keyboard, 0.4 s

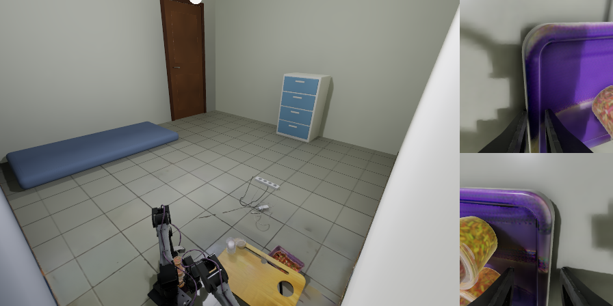R -229 1253 768, -24 95 22, 63 33 -70, 39. L -371 1254 914, 16 96 -24, 66 -28 -70, 16. Camera 1061, 0 44 90, 100 0 0

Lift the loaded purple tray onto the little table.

R> r1 x6 L> x7
